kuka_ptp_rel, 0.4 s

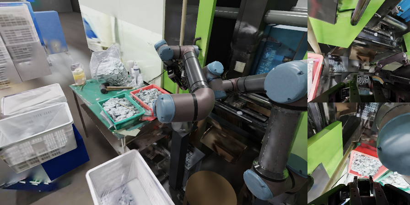R joints 160 -80 112 -169 -79 -31, 57 382 284, 7 74 -66, -95 -16 -28, 29. L joints 145 -144 129 -66 -120 -129, 54 387 288, 33 -39 -86, 3 -91 42, 29. Camera -730 -274 823, 52 65 -56, 78 -63 0

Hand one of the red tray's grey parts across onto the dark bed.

R: PTP_REL {A1 -0.07, A2 0.02, A3 -0.15, A4 0.53, A5 0.15, A6 0.06}
R: GRIP(17.7)
L: PTP_REL {A1 -0.05, A2 0.33, A3 -0.10, A4 0.20, A5 0.03, A6 -0.07}
L: GRIP(43.9)
